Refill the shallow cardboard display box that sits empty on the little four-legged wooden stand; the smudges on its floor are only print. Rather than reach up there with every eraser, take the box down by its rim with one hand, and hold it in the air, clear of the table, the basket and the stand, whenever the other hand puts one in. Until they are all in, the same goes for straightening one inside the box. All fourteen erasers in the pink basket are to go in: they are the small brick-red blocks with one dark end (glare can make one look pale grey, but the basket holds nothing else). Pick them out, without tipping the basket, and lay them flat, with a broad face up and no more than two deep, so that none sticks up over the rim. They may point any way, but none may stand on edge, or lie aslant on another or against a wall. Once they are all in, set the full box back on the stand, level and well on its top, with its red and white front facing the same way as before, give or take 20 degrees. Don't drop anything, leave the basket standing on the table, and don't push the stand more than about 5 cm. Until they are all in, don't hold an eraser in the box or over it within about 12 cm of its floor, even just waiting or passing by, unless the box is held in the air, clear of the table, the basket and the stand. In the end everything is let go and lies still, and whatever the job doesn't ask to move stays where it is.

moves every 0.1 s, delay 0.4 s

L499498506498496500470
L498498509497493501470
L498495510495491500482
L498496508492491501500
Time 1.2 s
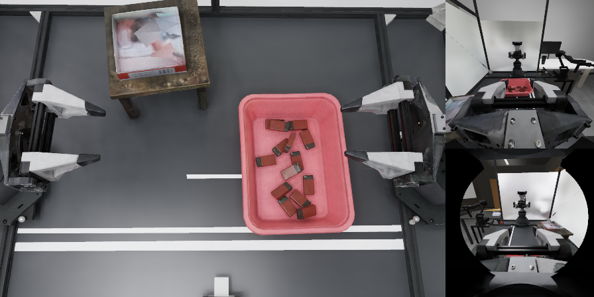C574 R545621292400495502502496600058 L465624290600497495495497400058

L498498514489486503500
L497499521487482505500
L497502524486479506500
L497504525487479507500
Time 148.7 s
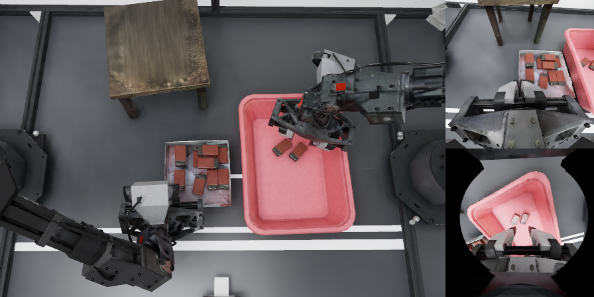C574 R546682307500600497594499465034 L476691286499565576600496504002

R508511500500509500500
R516521500500518500500
R519530499500522498500
R516531499500523497500
R511531499500519497500
R510531499499516497500
R508527499499509497500
R508526499499504497500
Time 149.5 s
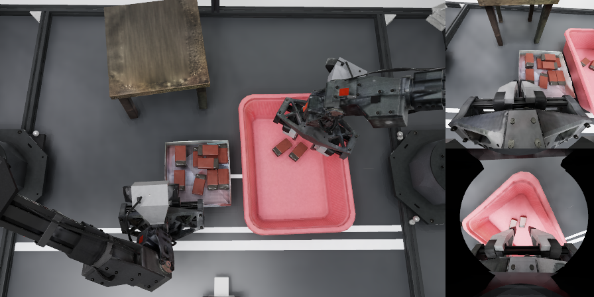C574 R549688306498600498584500446034 L476691286499565576600496504002

R508522498500502497500
R509517498
R509513498
R509513498499500497500
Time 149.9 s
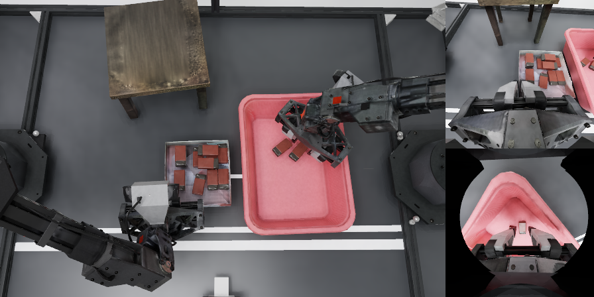C574 R549695307498600498575500434034 L476691286499565576600496504002

R505506498499500498479
R501501498499500499479
R502500498500500499488
R502501498500500499492
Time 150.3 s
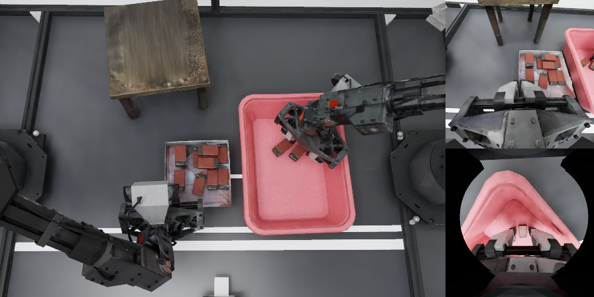C574 R549699307498600498574500432034 L476691286499565576600496504002

R501488499500500500492
R500473499500500500491
R500455499
R501444498
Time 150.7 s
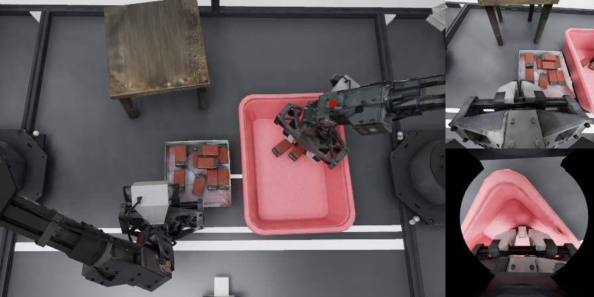C574 R549699307498600498574500432022 L476691286499565576600496504002

R492452496
R481464495
R485482495
R493494495
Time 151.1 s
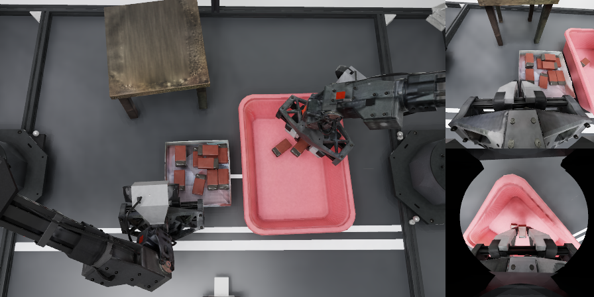C574 R549688307498600498574500432022 L476691286499565576600496504002

R499502496
R500504496
R500504496
R500502496
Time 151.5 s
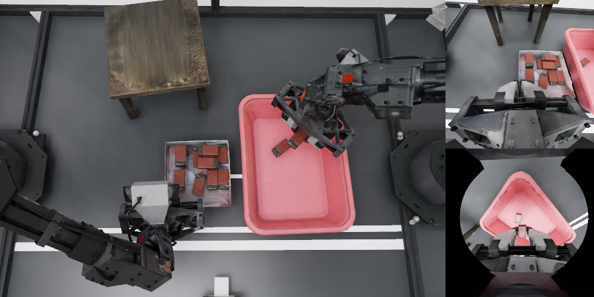C574 R545676307497600498574501433022 L476691286499565576600496504002

R500501498
hold
hold
hold
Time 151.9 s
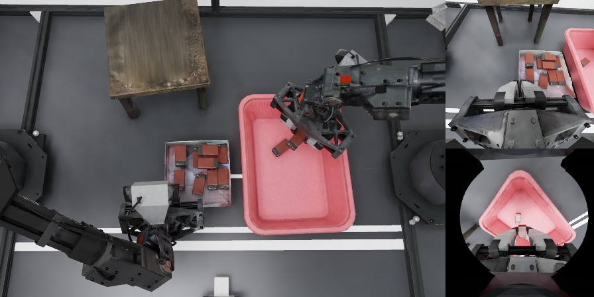C574 R544676306498600498574500433022 L476691286499565576600496504002

hold
R486501495499495500490
R471500490499489500490
R463501486498486500490
R474500490499490501490
R474499490499490501490
R469499490499488501490
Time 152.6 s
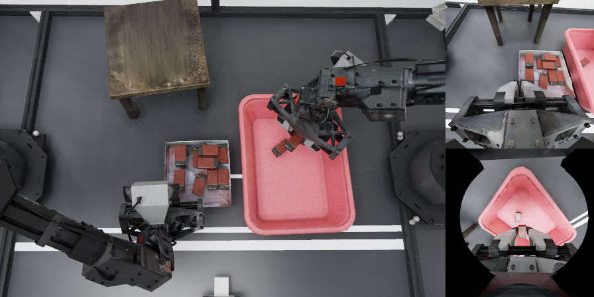C574 R542677305499600497576499435022 L476691286499565576600496504002

R462499487498486501490
R475499490499490501490
R474497491499490502490
R469497489498488501490
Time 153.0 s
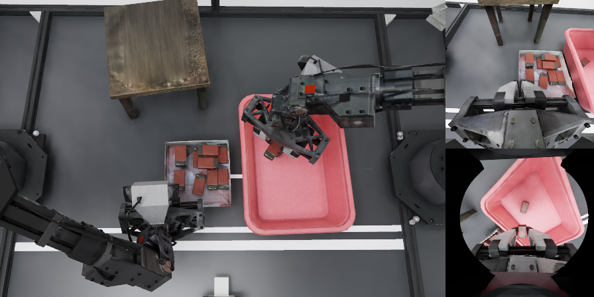C574 R531677302499600495584499446022 L476691286499565576600496504002

R466498488498486501490
R464497487498485502490
R462497486498483502490
R470496489499486502490
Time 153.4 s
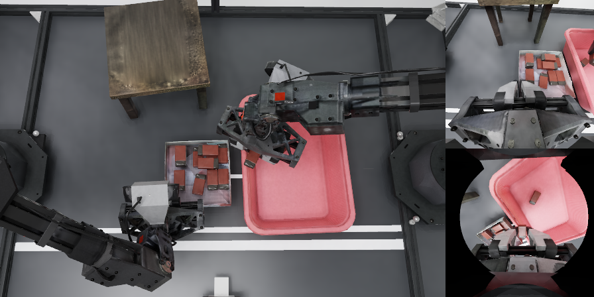C574 R522677299499600494590498456022 L476691286499565576600496504002

R470496489498485502490
R466495489498482503490
R467498489497481503490
R470500489497482503490
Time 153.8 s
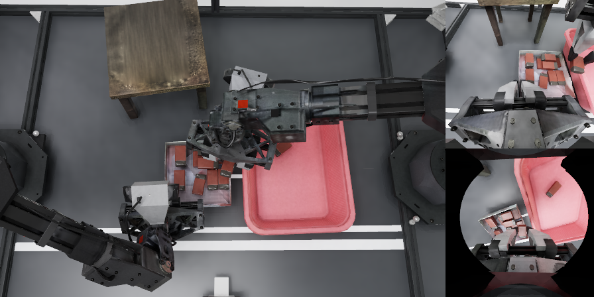C574 R508678294500600491597498476022 L476691286499565576600496504002

R482509492499489502490
R493517495500495501490
R498516498
R500512500
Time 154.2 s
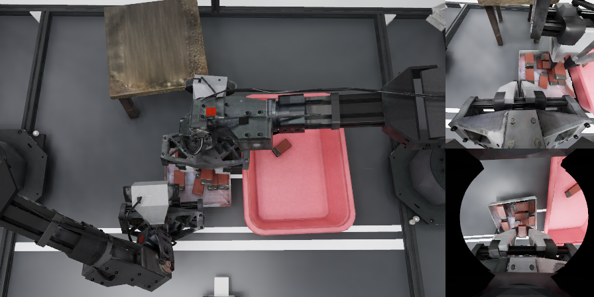C574 R497679291501599488600499497022 L476691286499565576600496504002

R502508501
R502505501
R502501501
R503500501
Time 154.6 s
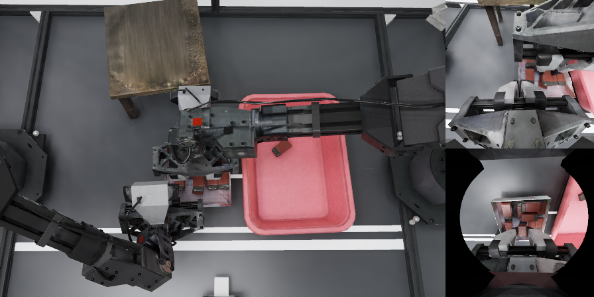C574 R494685289501599487600499503022 L476691286499565576600496504002

R501496501500500501514
R500493501
R499483502500500502500
R498473504500500503492
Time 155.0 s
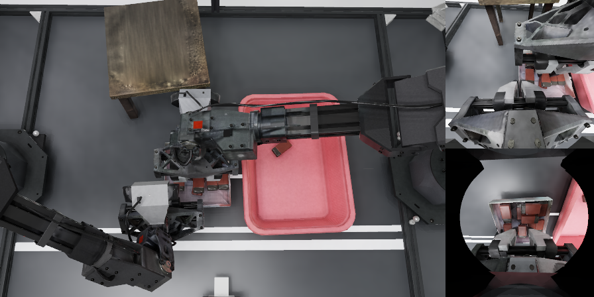C574 R493688289501599487600500503022 L476692285499565576600497504002

R497463507500501504491
R498454509500501504494
R510457514501509504500
R524468518502517503500
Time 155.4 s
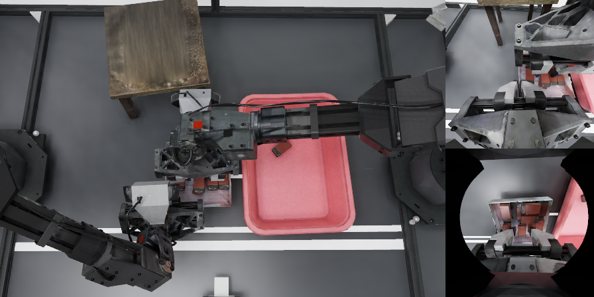C574 R494687289502599487600499504033 L476691286500565576600497503002

R534478521503522502500
R538485522503522502500
R539488522502522502510
R540489521502522502510
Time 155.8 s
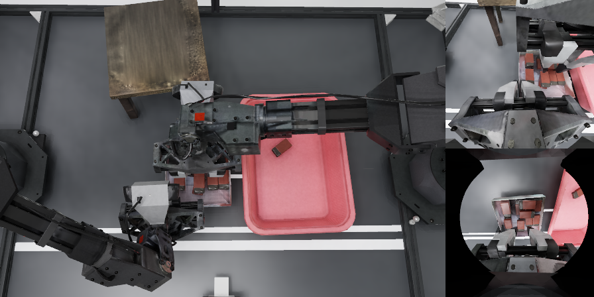C574 R495681289502599487600498501026 L476691286500565576600497503002

R540490521502522502506
R541492521503521501500
R541493520503521501500
R540494520503521501500
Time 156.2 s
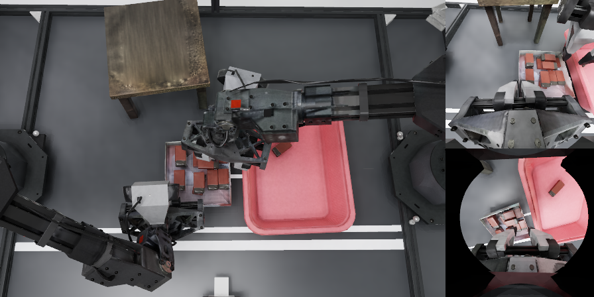C574 R507678294500600490597497475029 L476691286500565576600497504002

R527494514502514501500
R524498513501512501500
R525501512501513501500
R525501512502513501500
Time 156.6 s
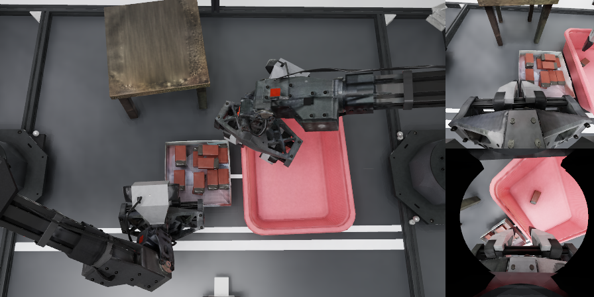C574 R522677300499600494585498447035 L476691286500565576600497504002

R519499510501509501500
R515501507501507500500
R513504506501507500500
R512505506501507500500
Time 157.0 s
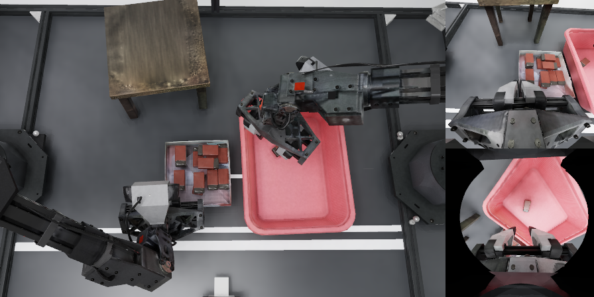C574 R530678304498600496575498434035 L476691286499565576600497504002

R511504506501507500500
R510503506500506500500
R510503505500505501500
R510503505500506501500
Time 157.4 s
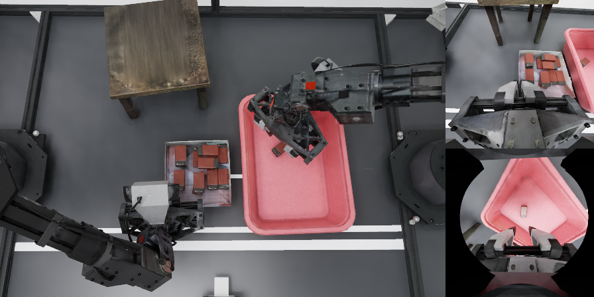C574 R534680305499600497569498428035 L476691286499565576600497504002

R509503505500505500500
R507501504500503500500
R506499504
R505499503
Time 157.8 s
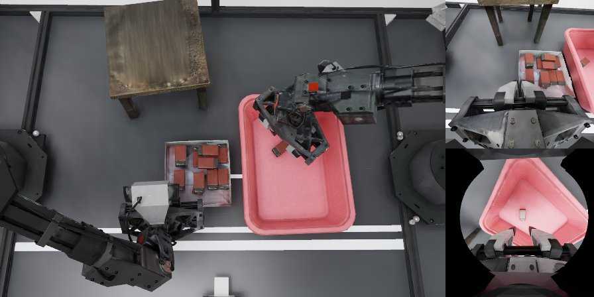C574 R536682306499600497565498424035 L476691286499565576600497504002

R505498503
R505499503
R505498503
R503499502
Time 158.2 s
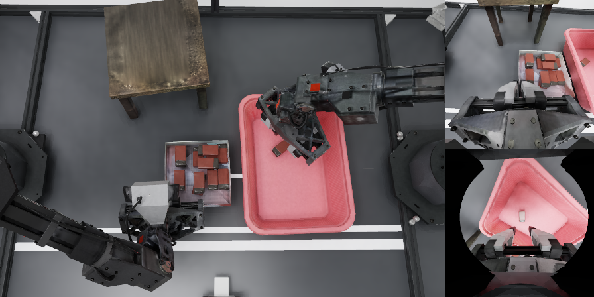C574 R537683306499600497562498422035 L476691286499565576600497504002

R502498502
hold
hold
hold
hold
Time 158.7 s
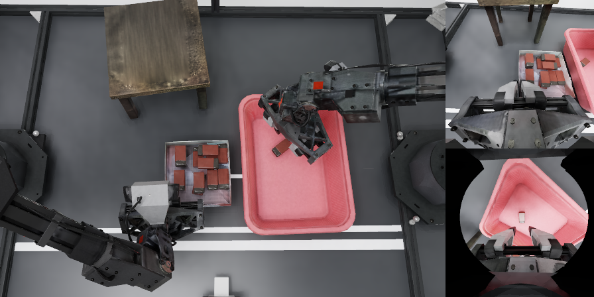C574 R538683306499600497561498421035 L476691286499565576600497504002

R500515499
R500530498500499499500
R500530498
R501530498
R502531498
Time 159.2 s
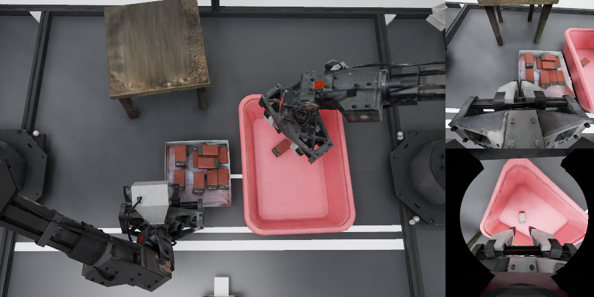C574 R538683307499600497561499421035 L476691286499565576600497504002

R502530499
R502527498
R502521499
R503517499
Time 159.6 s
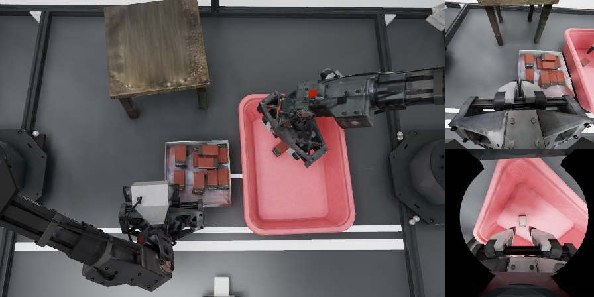C574 R538690307498600498561499421035 L476691286499565576600497504002

R503511499
R503508499
R502504499500500499478
R501501500501500500478
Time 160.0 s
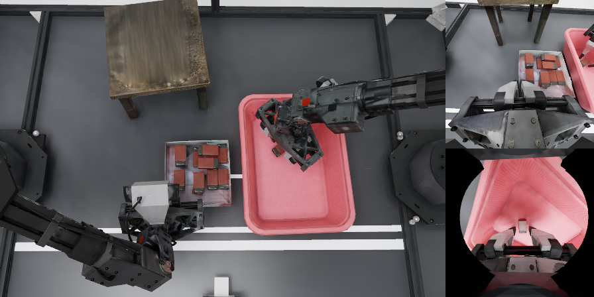C574 R538698307498600498561499421035 L476691286499565576600497504002

R501501500500500500487
R501501499500500500491
R498490499500500500491
R495479498500499501491
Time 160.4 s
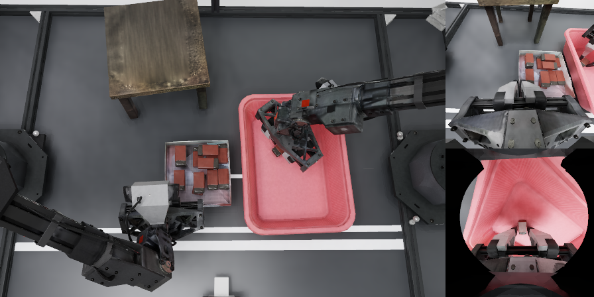C574 R538699307498600498561499421024 L476691286499565576600497504002

R494467499500497501490
R494460498500494502490
R495458498500490502490
R496460497500486501490
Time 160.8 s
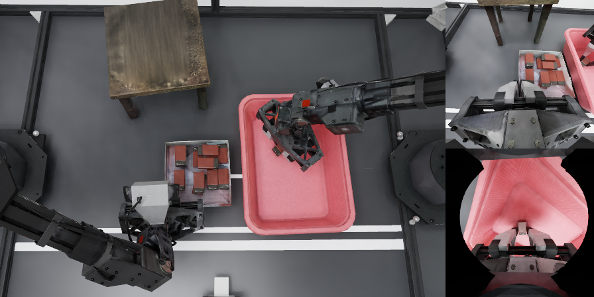C574 R539698307499600498561499421022 L476691286499565576600497504002

R488466496500490500490
R480471495500496500490
R482482495
R489493495
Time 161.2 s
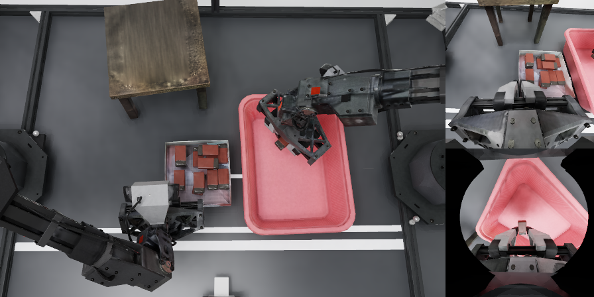C574 R538686307498600498567500426022 L476691286499565576600497504002

R494500496
R495501497
R497501497
R498500498
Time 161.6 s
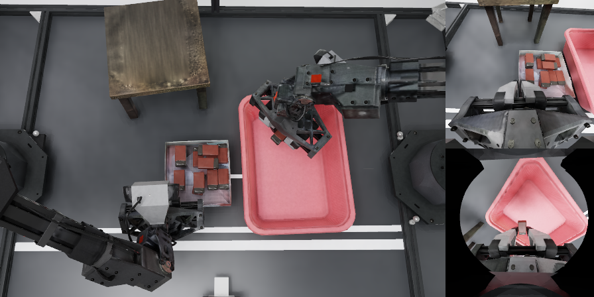C574 R534677307498600498571500429022 L476691286499565576600497504002

hold
hold
hold
R500500500500476500490
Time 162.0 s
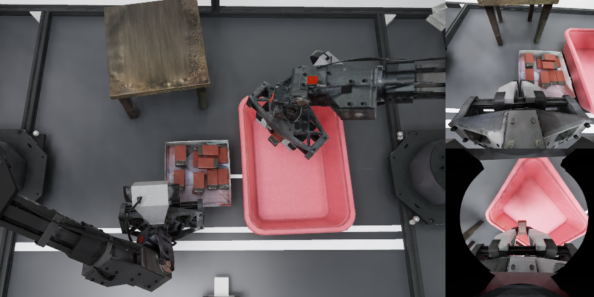C574 R533677306498600498571500430022 L476691286499565576600497504002

R500500500500453499490
R487500491500460500490
R476500483499477501490
R470499478498487501490
R469499477497488501490
R467499477497488501490
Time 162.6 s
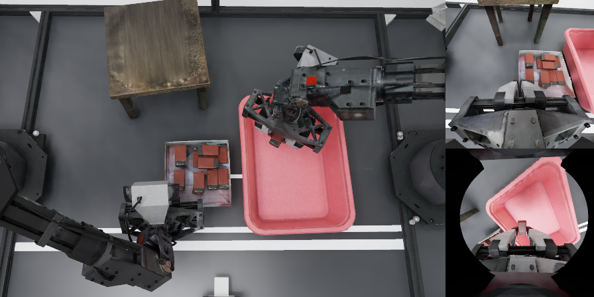C574 R533677306500600497590499457022 L476691286499565576600497504002

R472499482498491502490
R473499481498490501490
R469497479497488502490
R478498485498491501490
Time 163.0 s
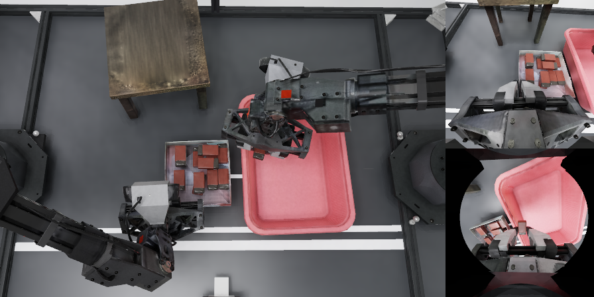C574 R523677299500600494597499475022 L476691286499565576600497504002

R478497485498490502490
R475497484497488502490
R475501483497488502490
R478507484497489502490
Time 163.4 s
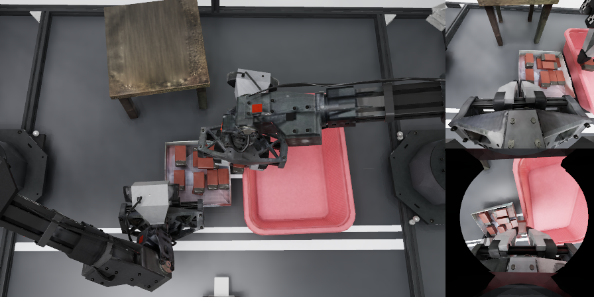C574 R513677293500600491599499487022 L476691286499565576600497504002

R489515490498493501490
R498519496499497501490
R501516500
R504516500
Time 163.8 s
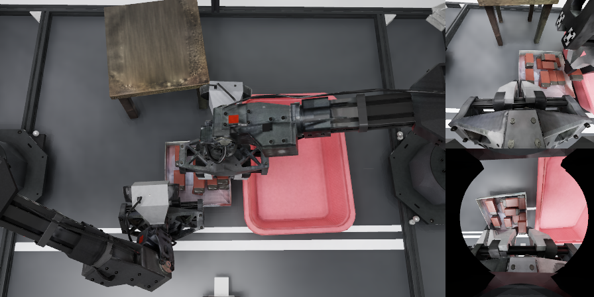C574 R505679287500599488600500501022 L476691286499565576600497504002

R504511500
R503508501
R503503501
R502501501
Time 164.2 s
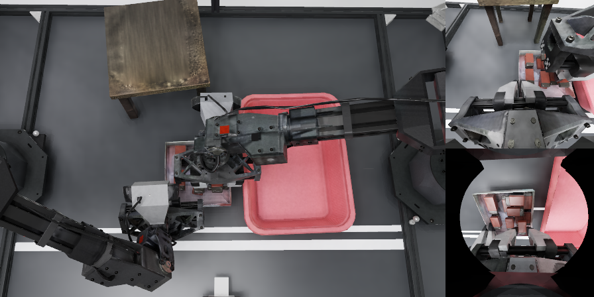C574 R503685285500599487600501504022 L476691286499565576600497504002

R501498500500500500514
R499495500
R498485502500500502500
R498476504500500502493
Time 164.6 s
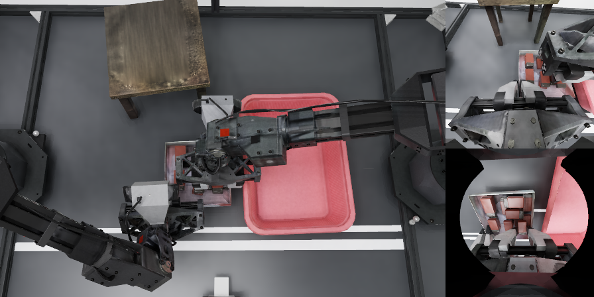C574 R503687286500599487600501504022 L476691286499565576600497504002

R499467506501501502492
R498457507501501503494
R513462507500501504500
R528471506500500504500
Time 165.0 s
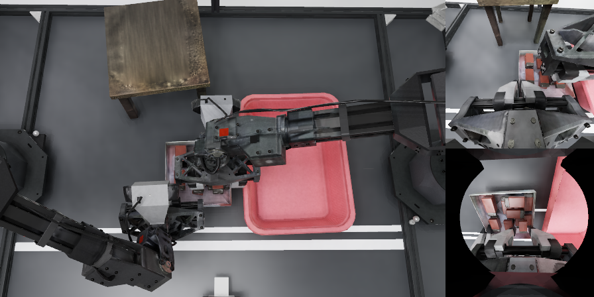C574 R503687285500599487600500504033 L476691286500565576600496504002

R533481505
R535481505
R537478506500500501500
R535476506
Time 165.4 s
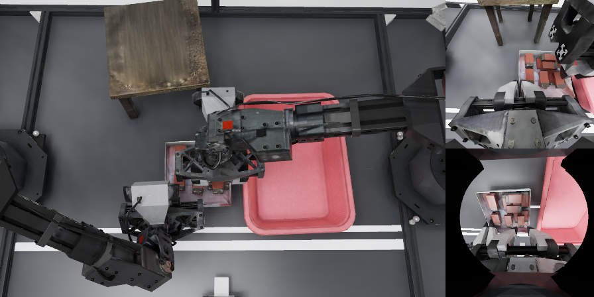C574 R505679286501599487600500504026 L476691286499565576600497504002

R536468507500500501524
R538460508500501501524
R539455508500501501514
R540455508
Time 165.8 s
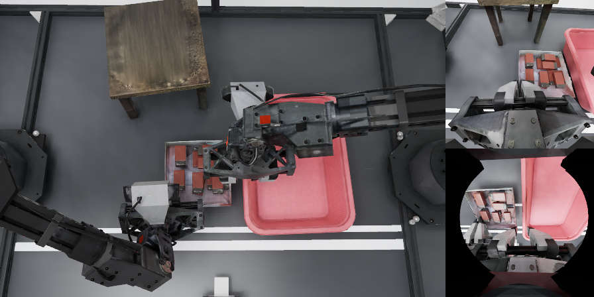C574 R517673286500599487600500505026 L476691286499565576600497504002

R538455507
R536456504500500501500
R524472503
R512488503
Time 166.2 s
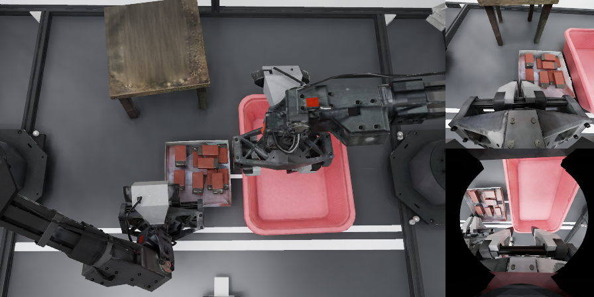C574 R529661286500599487600501505049 L476691286499565576600497504002

R505498503
R503499503
R503499503
R503499504
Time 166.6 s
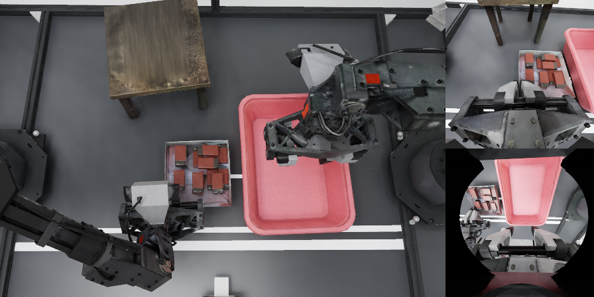C574 R539648287499599487600501506049 L476691286499565576600497504002

R503500504
R501500502
hold
hold
hold
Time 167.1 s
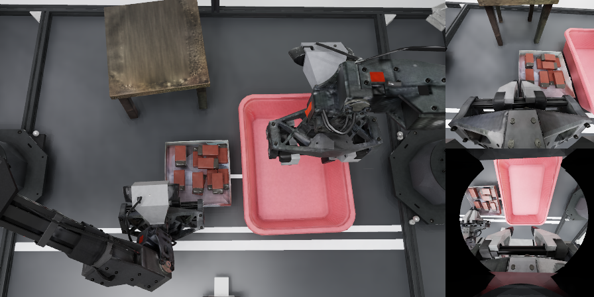C574 R539648287499599487600502505049 L476691286499565576600497504002

L501482502500498499499
L502464504500497499499
L501446504499497498499
L500437504499497497499
L498435508499497497499
L497435511500498497499
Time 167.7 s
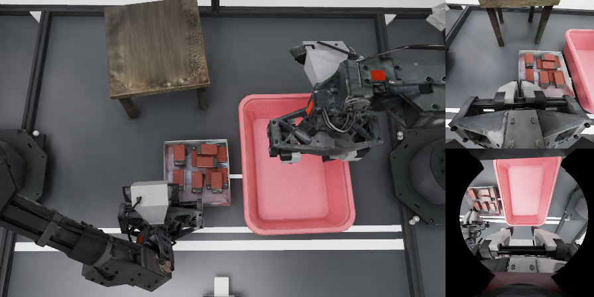C574 R540648287499599487600501505049 L475689286498564577600498504002

L493449521
L490463530500498498499
L489476533
L487486537
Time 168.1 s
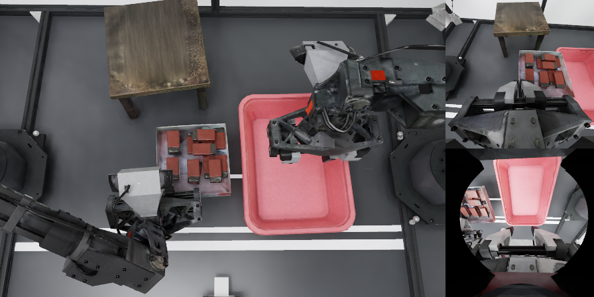C574 R540648287499599487600501505049 L475670287497564576600497507002

L487492540
L488496539501499500499
L488497541
L488498541
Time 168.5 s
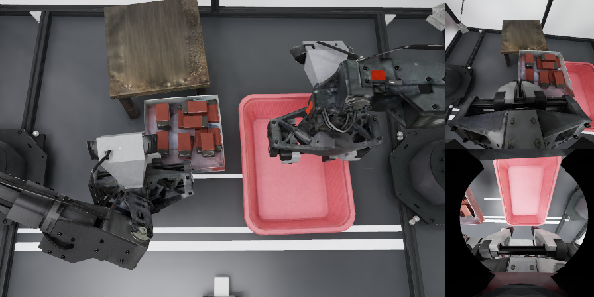C574 R540648287499599487600502505049 L471658296496565576599496509002

L488498540500500499499
L487498540500499499499
L487498541
L488499540501499499499
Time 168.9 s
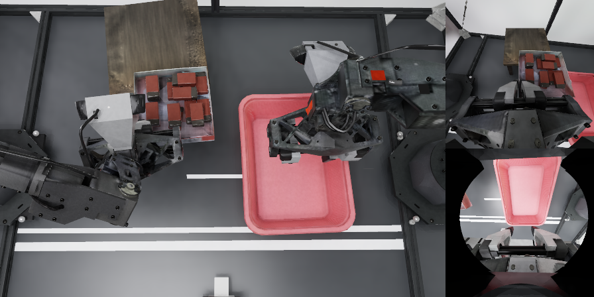C574 R540648287499599487600502505049 L467657309494565576599496511002

L488499540
L488499538501500499499
L490498534
L493499526
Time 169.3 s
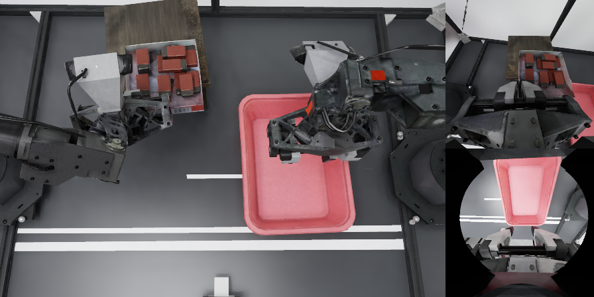C574 R540648287499599487600502505049 L463657321494566575599496512002

L495502520501500500499
L496505517
L496506515
L497506513
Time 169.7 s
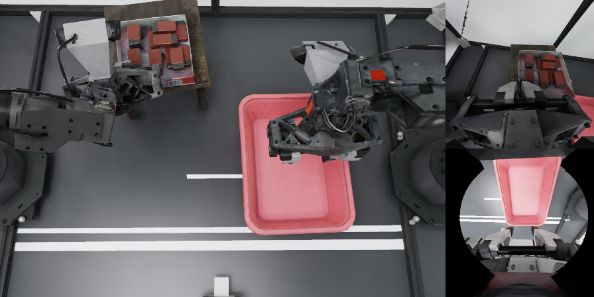C574 R540648287499599487600502505049 L458657335493566575599495514002

L498505511501501500499
L499504510
L498504510
L498504510
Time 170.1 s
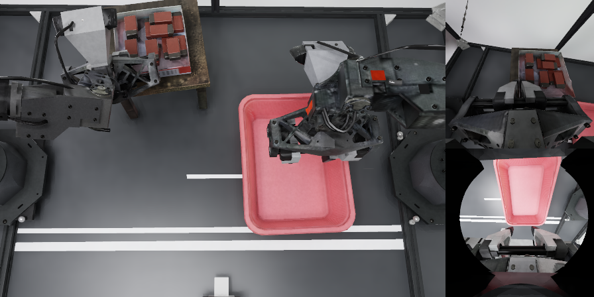C574 R540648287499599487600502505049 L456659340493566575599494515002

L499504509
L500503506
L500502504
L501501502
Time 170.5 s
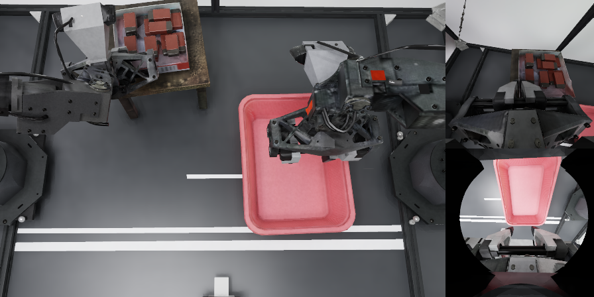C574 R540648287499599487600502505049 L455660343493566575599494515002

L501501502
L501501502
L501501502
L500501502
